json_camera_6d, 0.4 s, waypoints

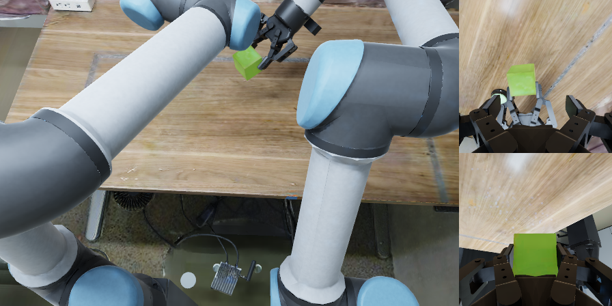R 69 -248 922, -63 67 39, 55 74 -39, 50. L -1 -285 822, 31 28 91, -47 -79 40, 85. Camera 914, 0 -45 -89
{"right": {"position": [0.069, -0.248, 0.922], "rotation": [0.552, 0.031, 0.833, 0.549, 0.739, -0.391], "gripper": 0.050}, "left": {"position": [-0.001, -0.285, 0.822], "rotation": [-0.829, 0.548, 0.112, -0.466, -0.787, 0.405], "gripper": 0.085}}

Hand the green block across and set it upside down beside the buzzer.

{"right": {"position": [0.122, -0.188, 0.989], "rotation": [0.726, -0.297, 0.620, 0.626, 0.659, -0.417], "gripper": 0.011}, "left": {"position": [-0.001, -0.285, 0.822], "rotation": [-0.829, 0.549, 0.111, -0.466, -0.787, 0.405], "gripper": 0.085}}
